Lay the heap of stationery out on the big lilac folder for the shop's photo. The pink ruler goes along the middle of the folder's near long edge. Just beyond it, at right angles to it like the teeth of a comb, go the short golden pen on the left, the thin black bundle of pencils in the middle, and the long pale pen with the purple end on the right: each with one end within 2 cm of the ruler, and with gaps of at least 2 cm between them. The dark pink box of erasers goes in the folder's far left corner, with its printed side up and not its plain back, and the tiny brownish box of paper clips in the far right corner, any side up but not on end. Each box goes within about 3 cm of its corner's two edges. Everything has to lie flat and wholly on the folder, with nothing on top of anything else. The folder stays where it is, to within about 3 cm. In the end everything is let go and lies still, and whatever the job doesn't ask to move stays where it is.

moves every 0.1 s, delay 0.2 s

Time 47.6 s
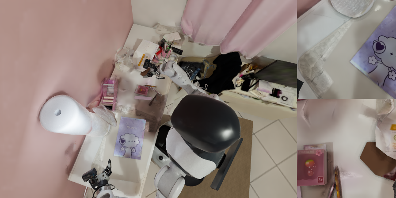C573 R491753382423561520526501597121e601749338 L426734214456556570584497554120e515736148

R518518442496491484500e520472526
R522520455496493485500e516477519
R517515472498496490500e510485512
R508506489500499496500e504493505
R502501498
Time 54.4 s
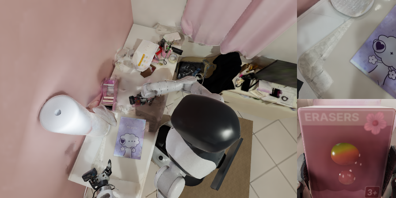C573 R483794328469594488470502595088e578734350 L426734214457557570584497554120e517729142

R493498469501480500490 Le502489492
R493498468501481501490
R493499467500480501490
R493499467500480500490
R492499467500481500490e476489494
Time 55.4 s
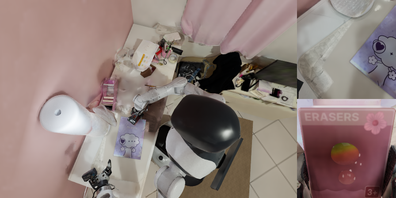C573 R477794296484594471415502552088e559728343 L426734214456557570584497554120e517726140

R493510468500486501490
R494516472500487501490e481496482
R497521481500491499490e485496485 Le501495497
R497522489501494499490 Le501495497
R498519495
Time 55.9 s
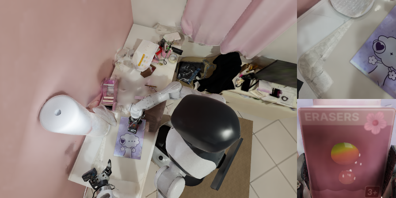C573 R474799281491594467405502531088e550728334 L426733214456556570584497554120e518726139

R501517496
R501512498 L507508509499502500500
R501508498e497495500 L514516519497504500500
R500503498500500500517e496492502 L519522525497506499500
R500500501501500501517 L519522525497507499500
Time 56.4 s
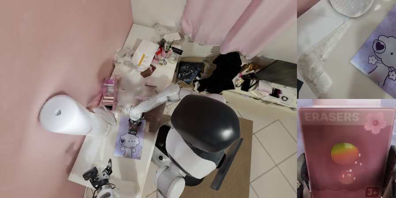C573 R474807279492594466404502529088e547728330 L428736217458558570585499552120e518725139

R500500501501500500514 L518522524496508499500
L519522524495508499500
R500485500 L517520523495508499500
R500470500e497482513 L516518522496508499500
R497470500e497481512 L511513516497506500500
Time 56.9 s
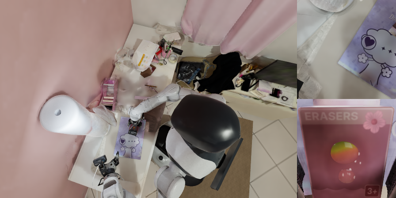C573 R475805279493594468404503529103e547725332 L437747229468564570591501541120e516725139

R500473511 L511512515497506500500
R505472516501501501500 L512513517496507500500
R503471517500502501500 L512513516496507500500
R506476520500504501500 L514516518495508499500
R509481527500506501500 L517520522494509499500
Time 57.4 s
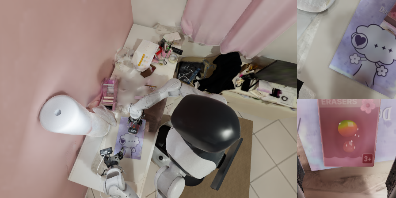C573 R476790283492594467405502530104e549719340 L443754236475569568595504531120e510723139

R512488532499508501496 L518522524494510499500
R512492533499509501500 L518522524494511499500
R514496533500509500489 L516521522494511500500
R514498533500509500491 L516521522493511500500
R514498534499510500485 L517522523493510499500
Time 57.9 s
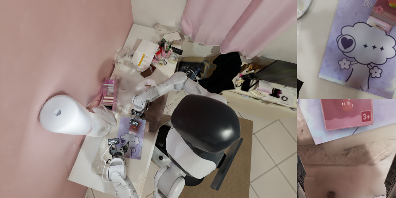C573 R482785298487594468410502543098e559716351 L451765247488576564599505513120e499720142

R514498534499510501490 L517522523494510499500e477509520
R514499533499510501485 L516522523494510499494e483519524
R515499532499510500489 L517520524495510499494
R515499533499509500485 L517520525495510500495
R514499533499508501490 L517521524495509500500
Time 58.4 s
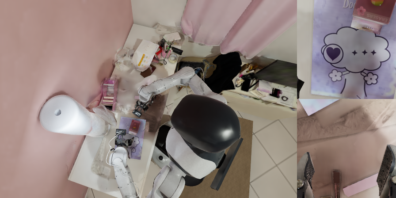C573 R489784315481593470419502558075e572715359 L460776257499583555600504495115e488723151

R514499533500507501489 L517521524496509499500
R514499533500506500493 L517521524496508499500
R509499520500503500500 L510513515497505499500
R503499507 L510511513498504499500
L509514513498504500500e493503514
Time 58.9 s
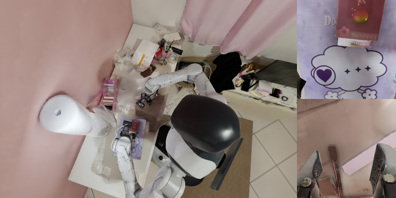C573 R495784330477593472425501567061e583713363 L467785268507587548598502481114e484732164

L513515514498504499500e493502514
L506509507
L505507506499502500500
L505508506
L507508507499502499500
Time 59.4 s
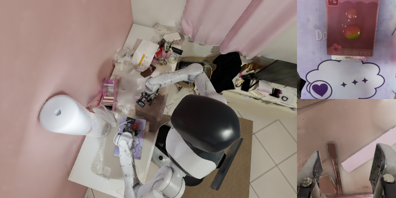C573 R495784329477593472425501566061e584713363 L470790272509589545597502476114e482734170

L505507506e493497506
L504506505e492495504
L502505502499501500500
L502505502
L503505503
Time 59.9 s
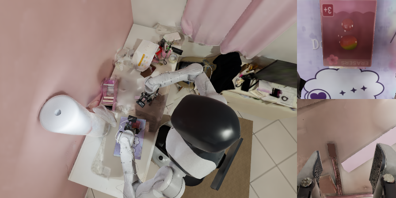C573 R495784329477593472425501566061e584713363 L473793275511589544597501474114e481735173

L504505503499501500500
L503504502
L501502501e495496501
Le495495499
L499502499
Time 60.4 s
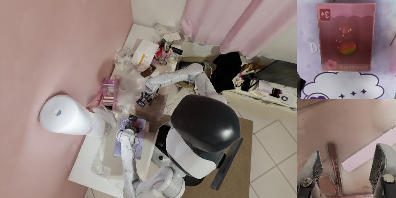C573 R495784329477593472425501566061e584713363 L474794277511590543596501473114e480735175

L500502499
hold
hold
hold
hold
hold
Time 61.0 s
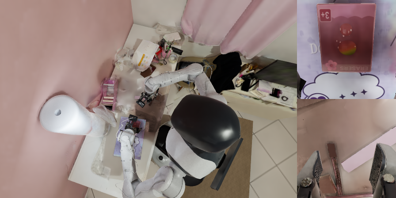C573 R495784329477593472425501566061e584713363 L473794276511590543596501473114e480735175

L501513502
L500525504
L502528503499501499500
L502525502
L501519501
L502515500
L501510500
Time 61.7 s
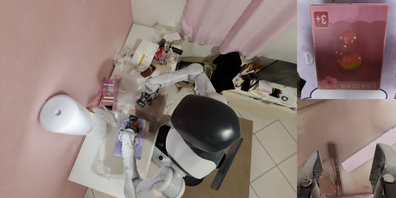C573 R495784329477593472425501566061e584713363 L473806277511590542596501473114e481737177

L502506501
L502503501500501500460
L502501501501501500460
L501500501501500500469
L500500500500500500479
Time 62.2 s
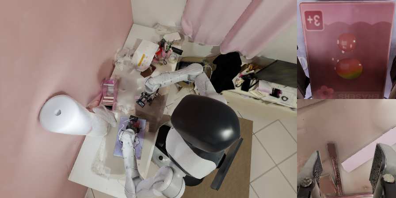C573 R495784329477593472425501566061e584713363 L473809278511590543596501472091e482738177

L500500500500500500480
L500500500500500500480
hold
L500494500
L500489500
L499471501
L498455502
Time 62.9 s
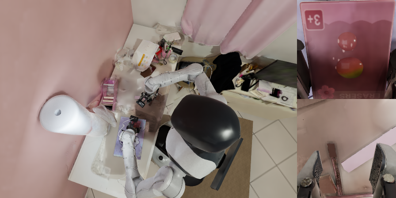C573 R495784329477593472425501566061e584713363 L474807277512590542596500472090e482737177

L496466504
L496487504
L498498501
hold
hold
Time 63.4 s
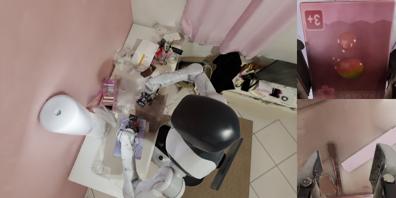C573 R495784329477593472425501566060e584713363 L473796278511590543596501472090e480734174

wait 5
L493499488500493500490
L487499476500485500490
L487499472499482500490
L491499475500482499490
L491499478500482499490
L491500478500482500490
L493500480500482500490
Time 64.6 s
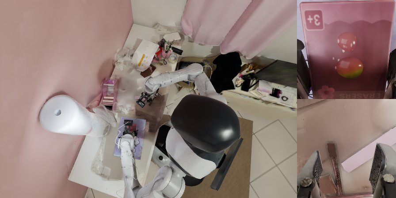C573 R495784329477593472425501566060e584713363 L466795266498590544600501504090e483731164

L493500481500482500490
L493500482500482500490
L493499482500482500490
L493500483500483500490
L493500483501482500490
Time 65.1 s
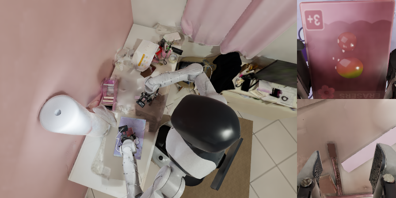C573 R495784329477593472425501566060e584713363 L461795257483590540593501538090e488729156

L493500483500482500490e513503491
L493500483500482500490e513505493
L493500484501481500490
L493500483500482500490
R497505507500508500500 L493501484500482500490
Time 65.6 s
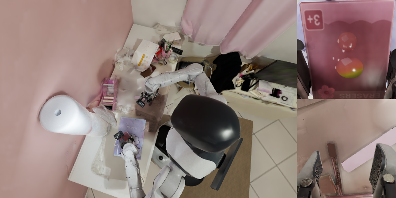C573 R495784329477593472425501566060e584713363 L456795249470590532574501567090e493729152

R494510514500516501500 L493501484500482500490
R495511515500518501500 L493501483501482500490
R496510513500518500500 L492501482501482500490
R496508511500518500500 L492504481500481500490e518513501
R497508510500518501500 L491505481500481500490e521517504
